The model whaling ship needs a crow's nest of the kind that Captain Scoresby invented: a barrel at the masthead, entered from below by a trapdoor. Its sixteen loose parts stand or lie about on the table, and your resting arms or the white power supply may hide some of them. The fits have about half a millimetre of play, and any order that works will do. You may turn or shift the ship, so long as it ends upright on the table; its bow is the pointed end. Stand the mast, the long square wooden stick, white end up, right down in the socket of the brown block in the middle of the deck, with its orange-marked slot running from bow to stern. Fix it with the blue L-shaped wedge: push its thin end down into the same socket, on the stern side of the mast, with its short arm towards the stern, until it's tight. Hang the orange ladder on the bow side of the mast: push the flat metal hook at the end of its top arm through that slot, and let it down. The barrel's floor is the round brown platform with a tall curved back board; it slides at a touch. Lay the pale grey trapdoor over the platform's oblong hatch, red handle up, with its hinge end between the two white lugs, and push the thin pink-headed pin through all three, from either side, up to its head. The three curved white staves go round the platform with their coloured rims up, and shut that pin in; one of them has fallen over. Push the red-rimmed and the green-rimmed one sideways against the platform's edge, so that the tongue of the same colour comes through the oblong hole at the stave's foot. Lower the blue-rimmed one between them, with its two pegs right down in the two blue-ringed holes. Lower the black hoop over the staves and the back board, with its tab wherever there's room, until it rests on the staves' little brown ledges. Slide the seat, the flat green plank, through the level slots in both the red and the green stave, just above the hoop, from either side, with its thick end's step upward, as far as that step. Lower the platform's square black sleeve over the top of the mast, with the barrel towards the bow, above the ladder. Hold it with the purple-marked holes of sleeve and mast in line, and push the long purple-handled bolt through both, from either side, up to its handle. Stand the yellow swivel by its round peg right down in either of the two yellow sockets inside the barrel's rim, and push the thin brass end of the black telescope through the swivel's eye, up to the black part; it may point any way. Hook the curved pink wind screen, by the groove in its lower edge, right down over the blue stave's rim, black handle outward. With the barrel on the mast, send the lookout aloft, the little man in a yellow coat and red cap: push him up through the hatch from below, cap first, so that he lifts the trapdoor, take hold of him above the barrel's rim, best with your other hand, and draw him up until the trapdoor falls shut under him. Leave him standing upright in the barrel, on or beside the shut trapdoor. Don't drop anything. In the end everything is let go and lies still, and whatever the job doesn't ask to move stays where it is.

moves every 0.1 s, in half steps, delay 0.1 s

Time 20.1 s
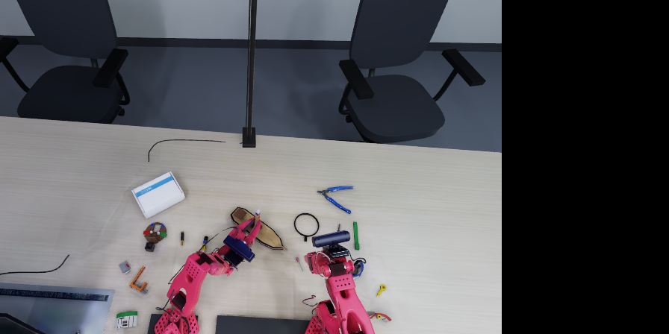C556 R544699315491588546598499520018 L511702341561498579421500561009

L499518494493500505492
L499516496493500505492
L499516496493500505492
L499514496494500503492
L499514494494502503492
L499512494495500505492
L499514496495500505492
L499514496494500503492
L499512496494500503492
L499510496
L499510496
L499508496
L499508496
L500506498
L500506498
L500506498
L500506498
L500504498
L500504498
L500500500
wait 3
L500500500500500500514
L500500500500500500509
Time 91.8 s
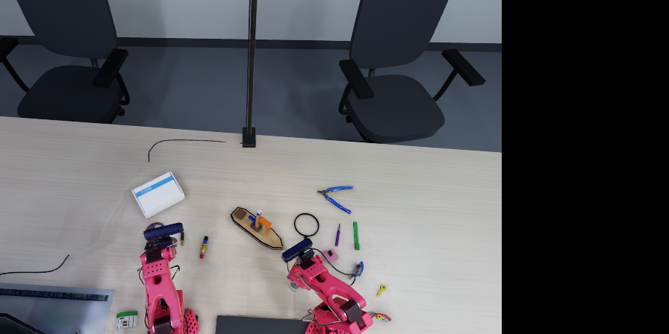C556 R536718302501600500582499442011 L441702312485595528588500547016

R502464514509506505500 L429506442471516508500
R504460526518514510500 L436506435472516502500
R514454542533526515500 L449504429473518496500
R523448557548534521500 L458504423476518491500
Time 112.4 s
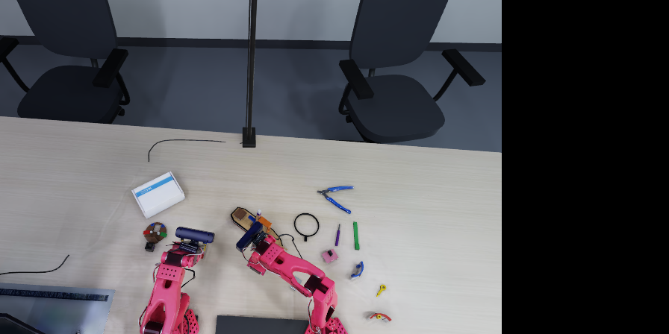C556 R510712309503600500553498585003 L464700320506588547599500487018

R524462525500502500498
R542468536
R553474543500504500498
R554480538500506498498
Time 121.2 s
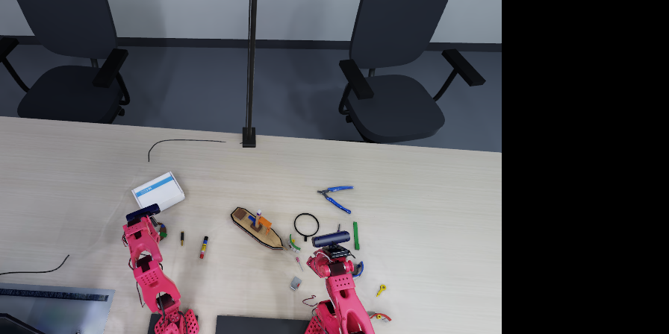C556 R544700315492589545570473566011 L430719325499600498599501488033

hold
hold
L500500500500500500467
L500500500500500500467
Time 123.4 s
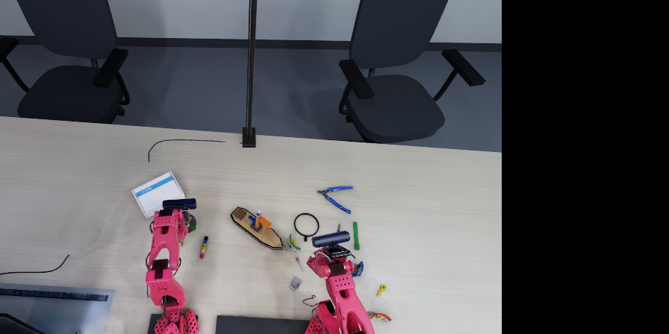C556 R544700315492589545570473566011 L456710329498600501591502459019

L598488467498532500490
L593488460500532500490
L590492452500534500490
L585496447498534500490
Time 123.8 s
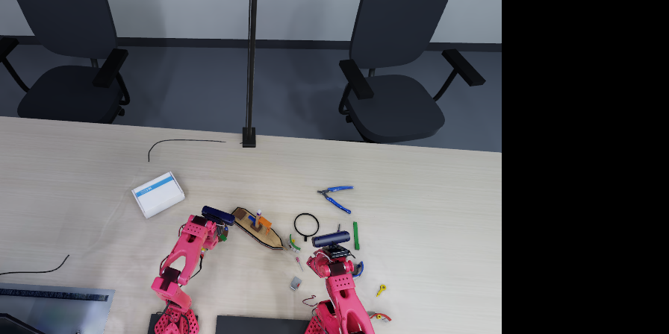C556 R544700315492589545570473566011 L479708321499600501576502435019

L582504453498530500490
L581512460500528500490
L578518464502524498490
L574520471502522498490
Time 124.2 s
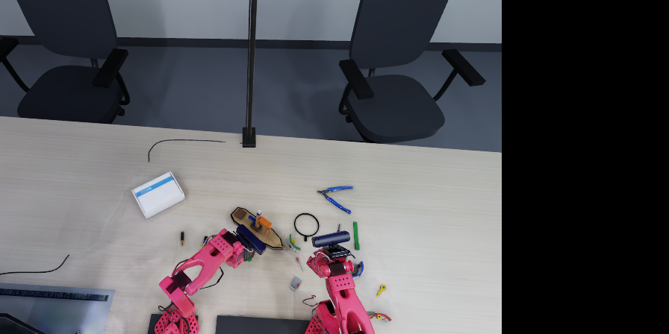C556 R544700315492589545570473566011 L493710312498600500562501421019

L561522473500518500490
L550522472502514498490
L532524481502508498490
L514530488500504500490
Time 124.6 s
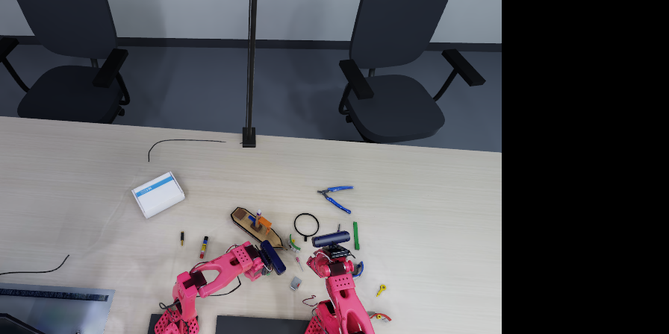C556 R544700315492589545570473566011 L504716308499600501552501415019

L505524493
L501516494
L499510496
L497506496
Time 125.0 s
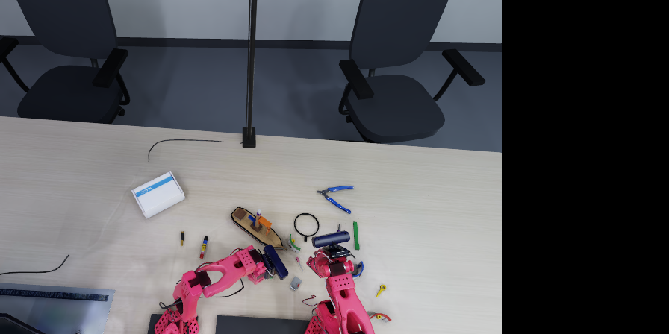C556 R544700315492589545570473566011 L504718308499600501551501414019

L499504496
L499502494
L499502496
L499502496
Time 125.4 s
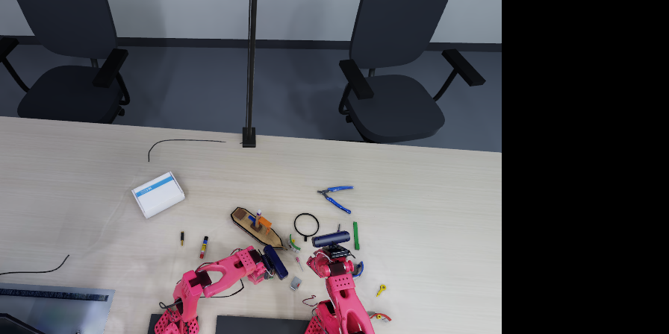C556 R544700315492589545570473566011 L504719308499600501552501414019

hold
hold
L500502498500500500514
L498502498500500500509
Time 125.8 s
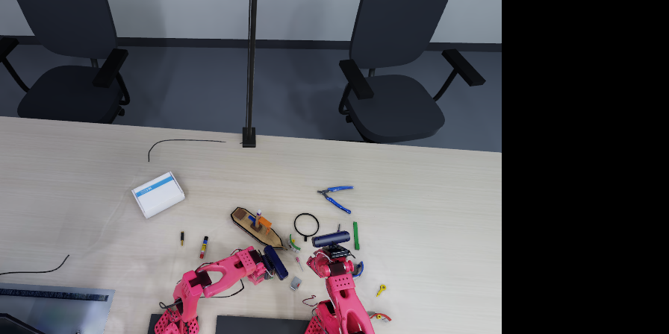C556 R544700315492589545570473566011 L504719307499600501552501415020

L500500498500500500507
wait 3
L500496500
L500492498
L504492499508500487500
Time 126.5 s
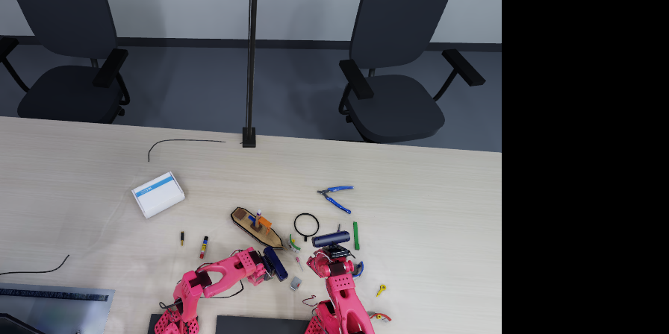C556 R544700315492589545570473566011 L504719307499600501552501415028

L508492501516500473500
L502498500521500465500
L498500498524500458500
L495500497524502458500
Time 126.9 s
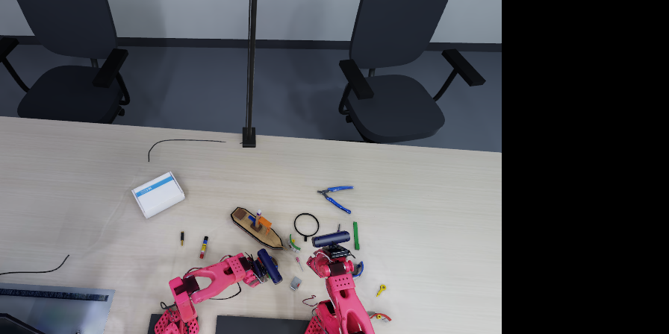C556 R544700315492589545570473566011 L506717308526595517553501415028

L497502496526502458500
L497502496524502460500
L495502497523502464500
L495502497520502469500
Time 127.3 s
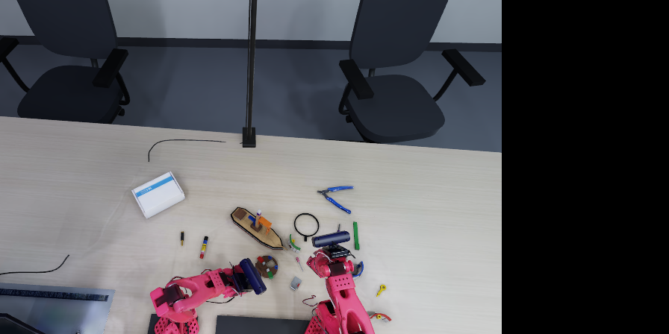C556 R544700315492589545570473566011 L506717308554577533552500415028

L493504495518502473500
L495504495517502475500
L495504497513502478500
L496502499513502480500
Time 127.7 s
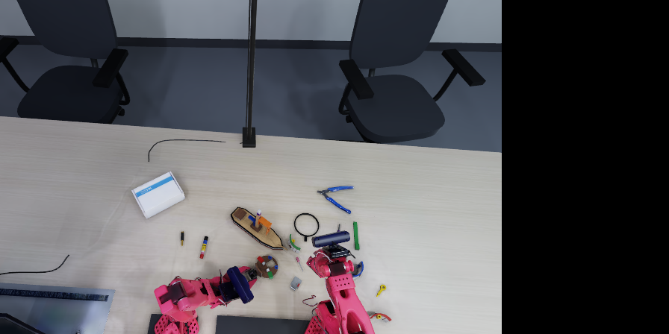C556 R544700315492589545570473566011 L506716308570558542552499415028

L495502497513502482500
L496500501512500484500
L497500507510498484500
L497500507507498491500
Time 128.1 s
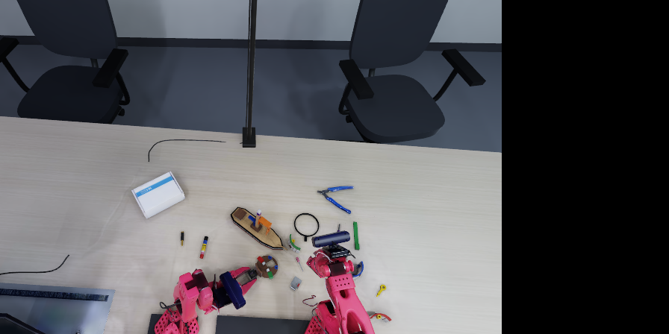C556 R544700315492589545570473566011 L506717307577544546552499415028

L499502504
L501498506
hold
hold
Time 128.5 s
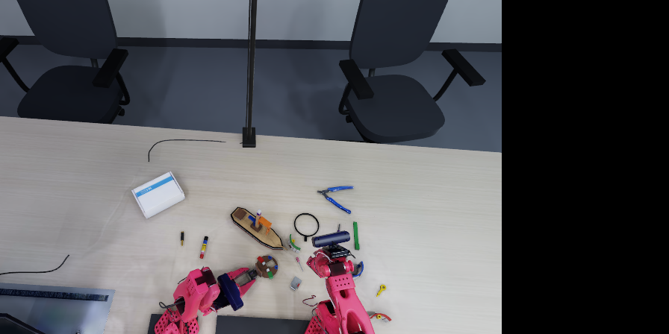C556 R544700315492589545570473566011 L505717307577544547553499415028

hold
hold
L500500500502500500473
L500500500502500500473
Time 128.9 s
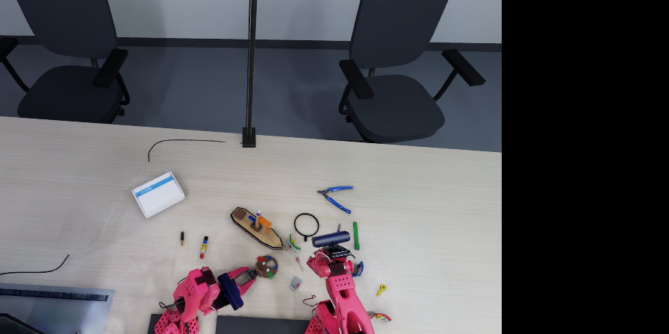C556 R544700315492589545570473566011 L505717308577543547553499415019

L500500500500500502482
L500500500500500500482
L500500500500500500482
hold
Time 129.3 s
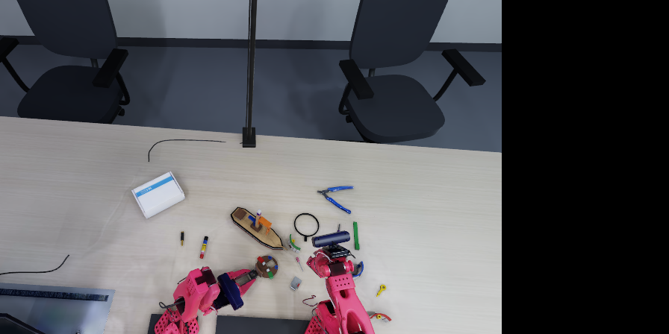C556 R544700315492589545570473566011 L505717308577543547553499415019

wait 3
L495506497499500504490
L493510495497500507490
L491510495497500507490
L493508497
L495506497
L496504499
L496506499
L496506499
L496506499
L496504499
L498504498
L498504498
L498504498
L498504498
hold
hold
R495500497497506505500
R493502491493512509500
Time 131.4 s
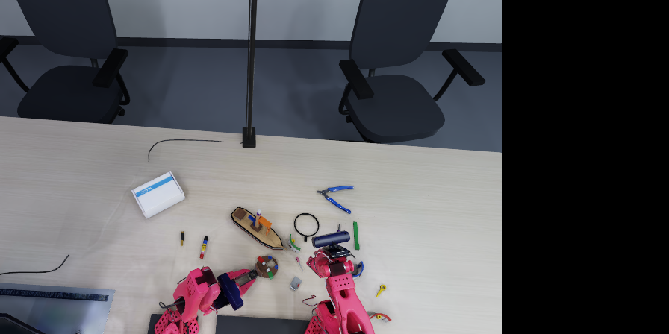C556 R544700315492589545571473566011 L505717308577543547553500415019

R488502490492524515500
R484500486489532520500
R481500483486542526500
R481500481486550530500
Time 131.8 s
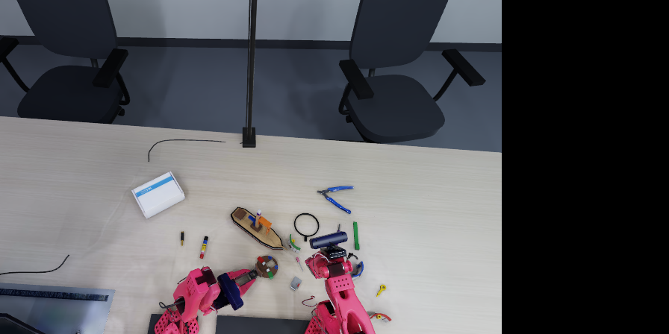C556 R542700313490590542589489545011 L505717308577543547553500415019

R481500479484554531500
R480502477480554529500
R482500476480556529500
R485500478482558527500
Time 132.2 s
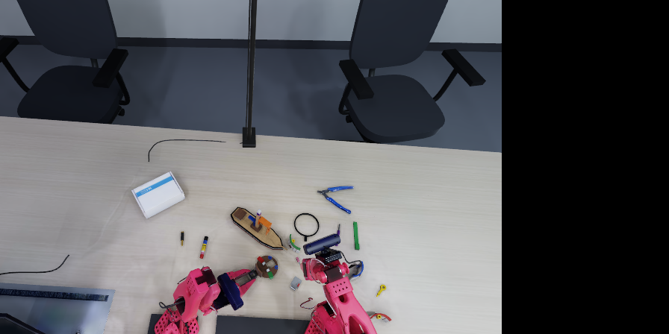C556 R538700309486592537599514502011 L505717308577543547553500415019

R487502478481556525500
R489502477481554523500
R491502481483544519500
R493502483486536514500
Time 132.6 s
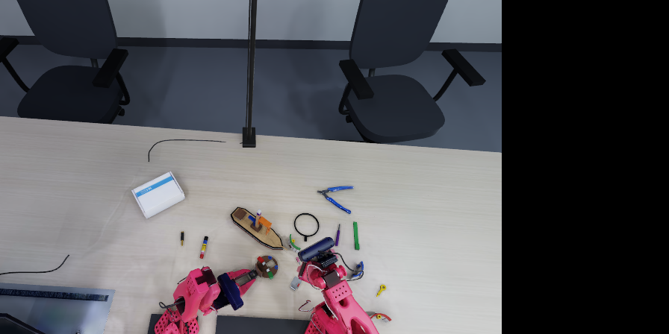C556 R536700305484593532587529460011 L505717308577543547553500415019

R494502485489524510500
R496502488491516505500
R499502492494508501500
R499500496
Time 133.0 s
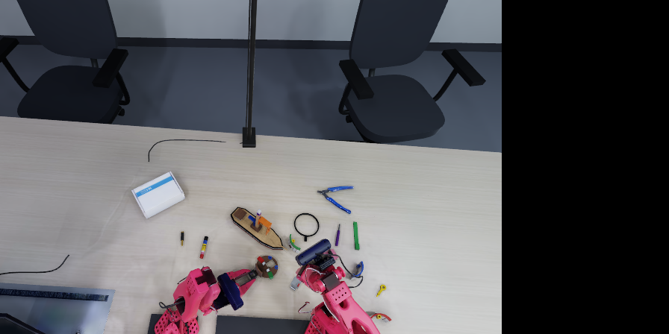C556 R535700304483594530579531447011 L505717308577543547553500415019

R499500496
R499500496
R499500496
R499500496
hold
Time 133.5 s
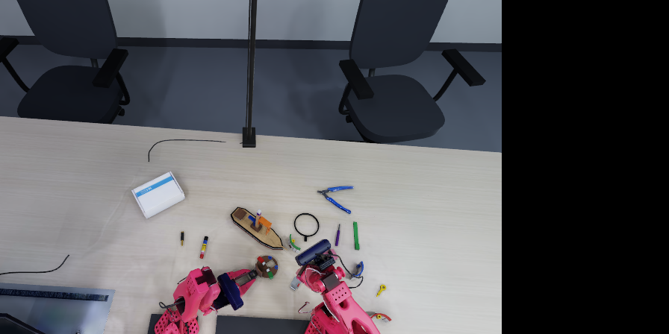C556 R535700303483594529579530447011 L505717308577543547553500415019

hold
hold
hold
R500512500493502497506
R502524500485502492506
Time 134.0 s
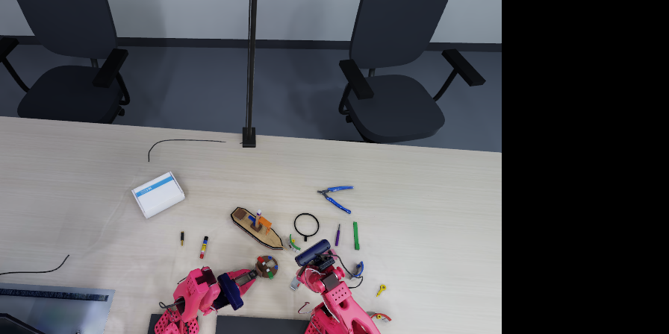C556 R535701303484595528579529446012 L505717308577543547553500415019

R504540497476500485505
R505550495471500482500
R506544497473500484500
R502536500478500487500
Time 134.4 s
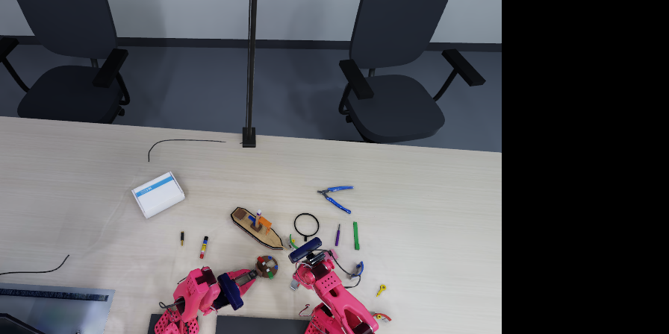C556 R536710302496600508581508442017 L505717308577543547553500415019

R502530500487500492500
R502526500491500495500
R502524500
R504524499
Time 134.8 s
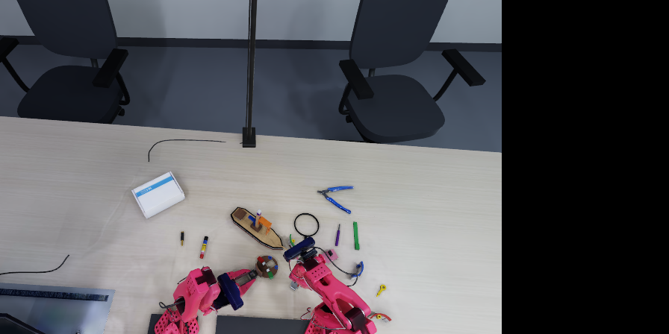C556 R536715301501600499582499442017 L505717308577543547553500415019

R502520502
R500516500
R497508505502500502500
R493502507504500501500
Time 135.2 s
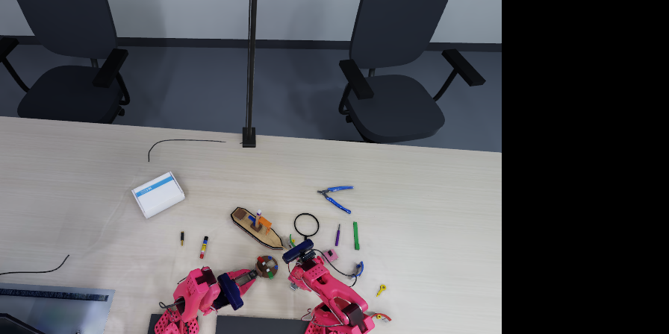C556 R536718301501600499582498442017 L505717308577543547553500415019

R493500509
R493500507
R493500507
R495500507
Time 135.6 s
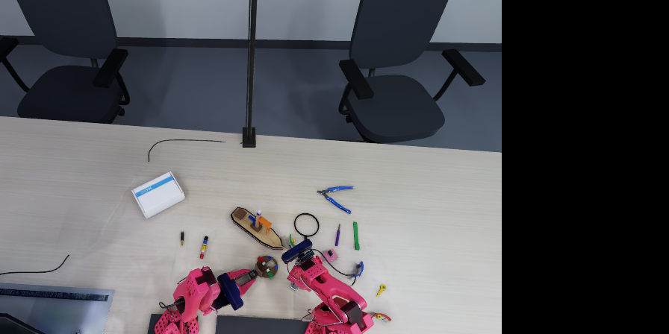C556 R536719301502600499582498442017 L505717308577543547553500415019

R497498507
R497500507
R497500505
R497498507
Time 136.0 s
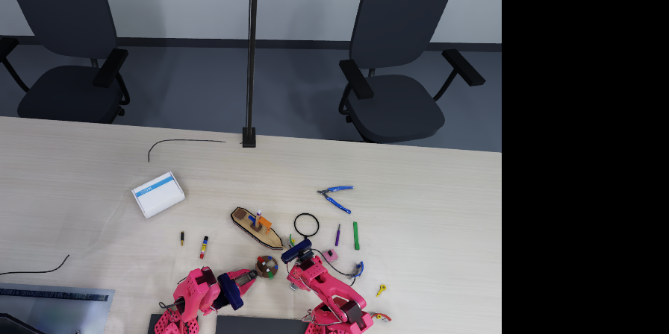C556 R536719302501600499582498442017 L505717308577543547553500415019

R499498504
hold
hold
hold
R500500500500500500483
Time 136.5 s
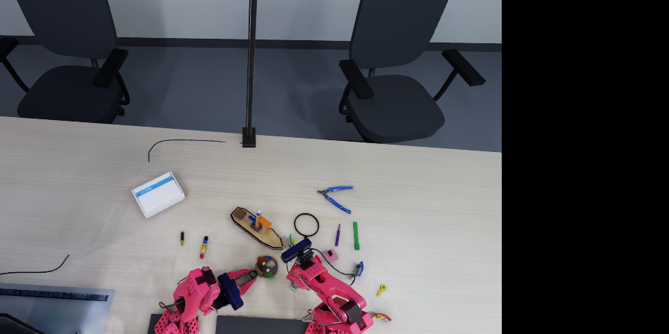C556 R535719302501600500582499442017 L505717308577543547553500415019

R500500500500500500483
R500500500500500500493
hold
hold
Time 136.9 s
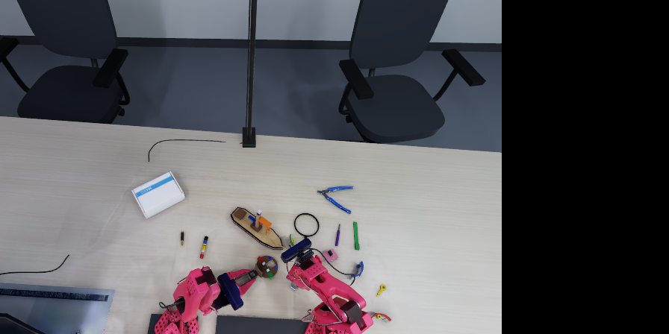C556 R535718302501600500582499442003 L505717308577543547553500415019

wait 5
R500490500
R500480500
R493472507507504505498
R486464516514508510498
R472478526523516519498
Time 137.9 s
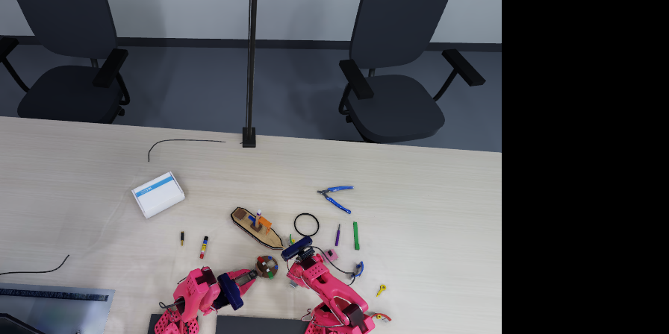C556 R533713305496600508578508438003 L505717308577543547553500415019

R455494537533520530498
R451502538536522535498
R454508529528522538498
R461504520523516535498
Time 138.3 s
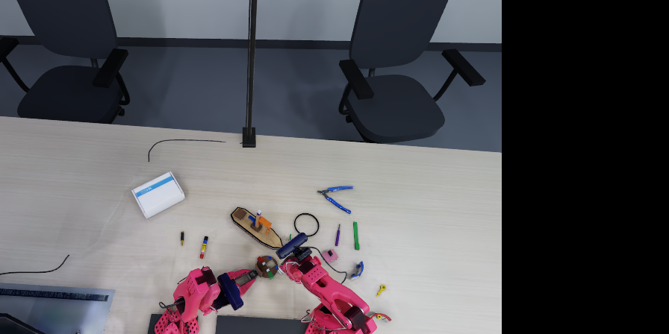C556 R524712313475591534562542433003 L505717308577543547553500415019

R468500513517514532498
R477500507509510523498
R486502502506504513498
R495504497501502506498
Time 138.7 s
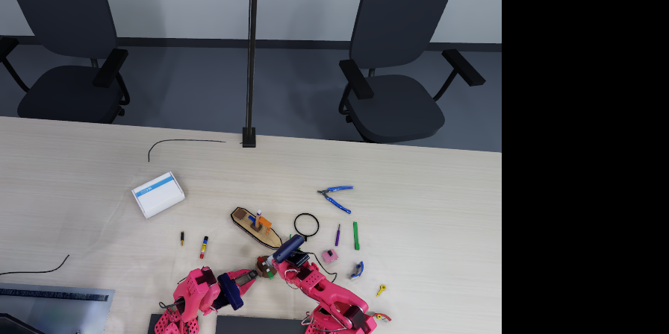C556 R518711316461580546547560435003 L505717308577543547553500415019

R499506494
R499504496
R501504496
R499502496
R499502496
hold
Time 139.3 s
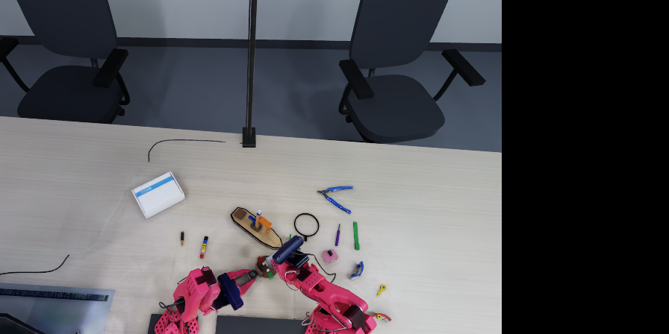C556 R518711316461580546546560435003 L505717308577543547553500415019

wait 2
R500504500493500495498
R498508500486500488498
R496508501484500488498
R496508503486502490498
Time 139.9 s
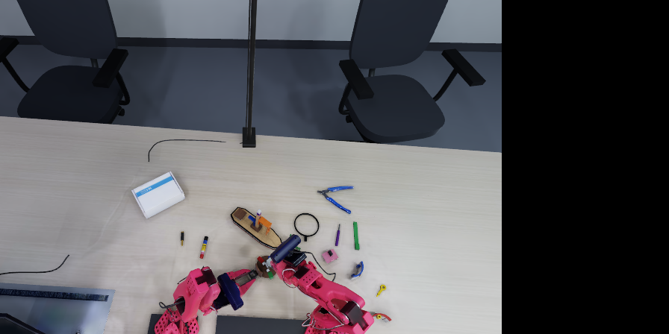C556 R518713315467586539550551430003 L505717308577543547553500415019

R498506502491502493498
R498502500495500497498
R500504498
R500502498495500497498
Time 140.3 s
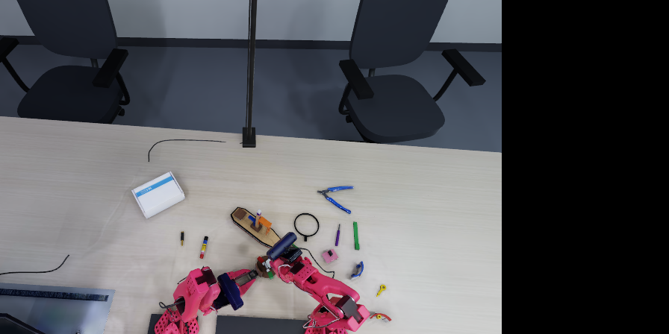C556 R518715315470589534552545427003 L505717308577543547553500415019

R502500498495500497498
R500500498489502492498
R500502500482504487498
R498502500482502485498
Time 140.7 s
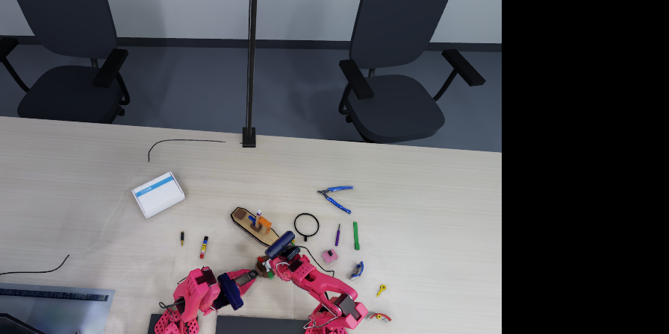C556 R518715315476593528553537423003 L505717308577543547553500415019

R500502500481502483498
R500502500481502483498
R500502500482504485498
R498502500483502484498
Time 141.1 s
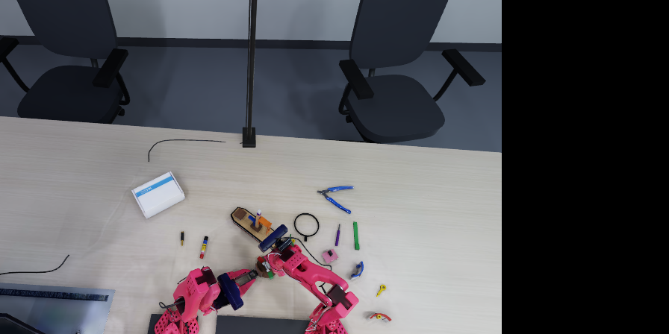C556 R518716315487598516554520418003 L505717308577543547553500415019

R498502500483500484498
R498502500484500486498
R498500500486500486498
R498500500488500490498
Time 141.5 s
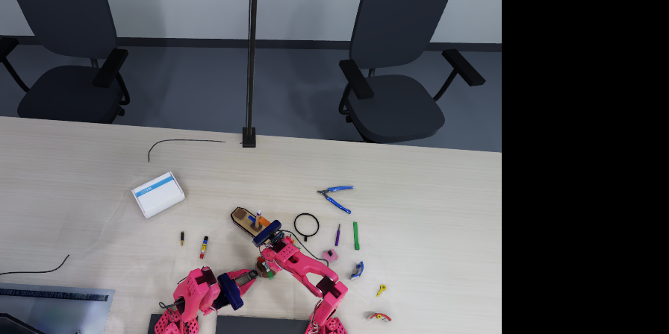C556 R518716315498600504555504416003 L505717308577543547553500415019

R498500500491500491498
R498500500495500495498
hold
hold
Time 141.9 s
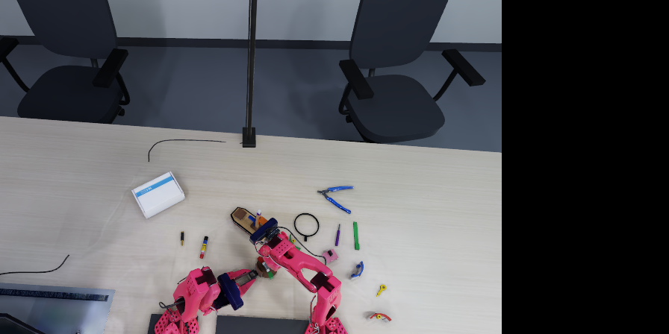C556 R518716315502600500555499416003 L505717308577543547553500415019

hold
R500498500500500500514
R500500500500500500512
R500500500500500500509
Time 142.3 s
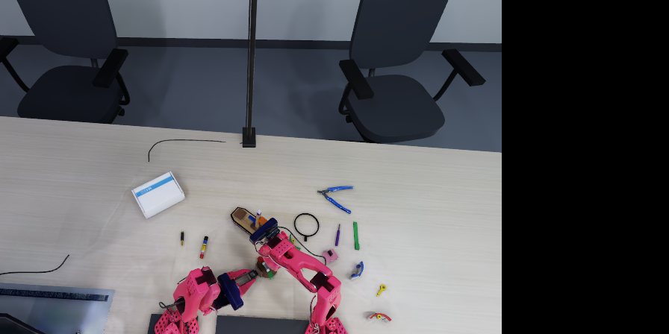C556 R518716315502600500555499416013 L505717308577543547553500415019

hold
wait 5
R502494498
R503492495
R502480498500498500500
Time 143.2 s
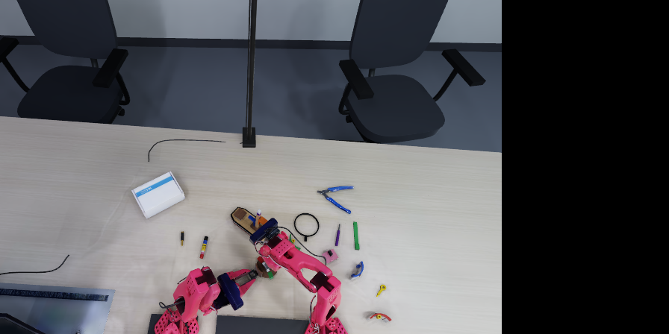C556 R518716314503600498555497416014 L505717308577543547553500415019

R496466503502498502500
R501472508507486507500
R510484511511474508500
R522496513516458510500
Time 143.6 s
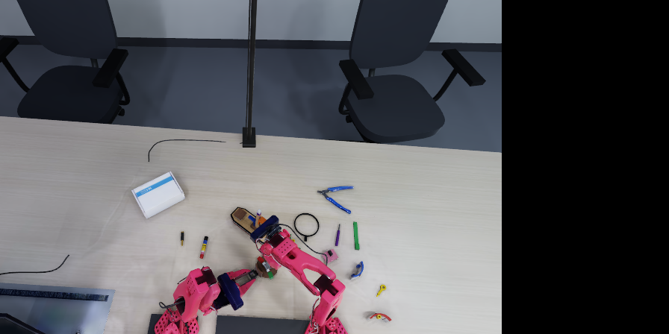C556 R518711314500600502563502423014 L505717308577543547553500415019

R529500520524446511500
R533502517529440508500
R536504513533438503500
R540506510536438497500
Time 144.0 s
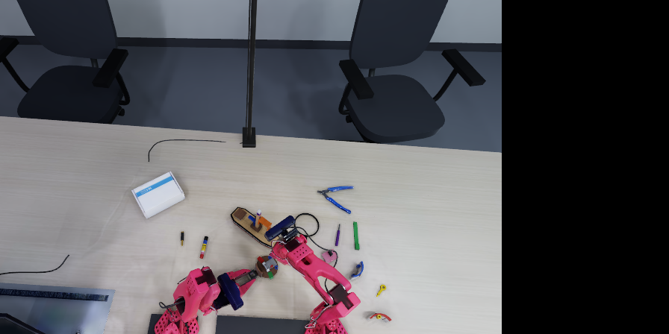C556 R524710318488597520590519462014 L505717308577543547553500415019

R540506508539438490500
R539508506542440486500
R539510504543444479500
R536512501535456479500
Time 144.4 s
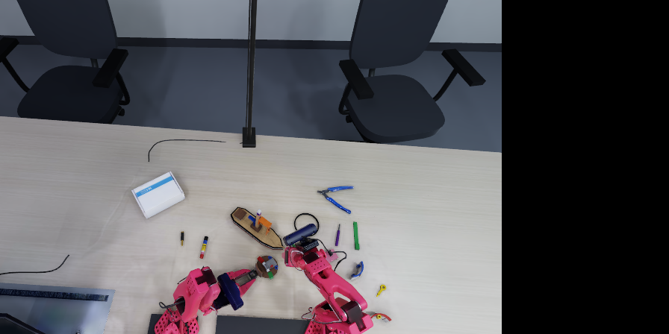C556 R531711319481589542598514514014 L505717308577543547553500415019

R530512500531466479500
R522508501522476485500
R516506500514486488500
R510502501509494495500
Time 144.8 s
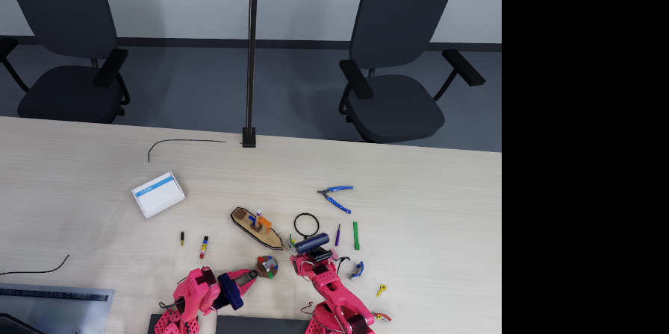C556 R535712319481583552594499535014 L505717308577543547553500415019

R506502501
R507500503
R507502503
R504502501
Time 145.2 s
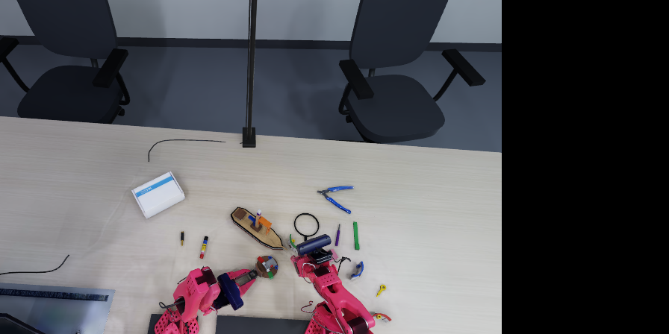C556 R535712319481583553593499536014 L505717308577543547553500415019

R504500501
R504502501
hold
hold
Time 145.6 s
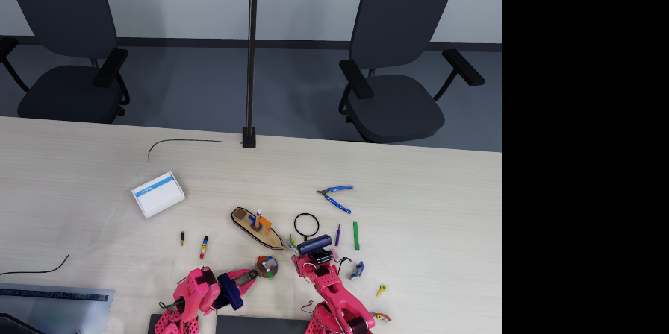C556 R536712320481582554594498535014 L505717308577543547552500415019

hold
hold
R502502500489500496506
R504504497478500491506
R504504499461500486500
